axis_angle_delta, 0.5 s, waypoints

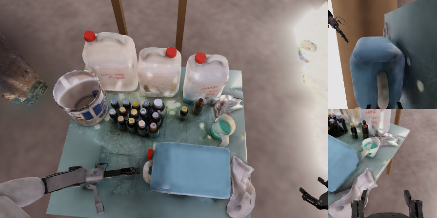R 262 -532 292, 71 40 -58, 50 -86 2, 70. L 292 100 97, 21 -97 -12, 1 12 -99, 51. Camera 146 -30 1109, 41 3 -91, 8 -100 0

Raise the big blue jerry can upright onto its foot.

left position: 0.8 -4.6 -0.5; rotation: 0.14 -0.01 -0.99 0.7; gripper: 3.8
